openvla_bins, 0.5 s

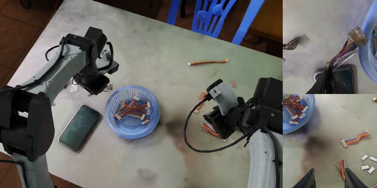R 198 55 729, -36 -6 93, 79 -55 27, 36. L -155 -12 876, 1 44 90, 78 56 -28, 9. Camera 872, 0 -42 -91

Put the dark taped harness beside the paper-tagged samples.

128 128 128 128 128 128 93 92 93 152 139 146 140 4
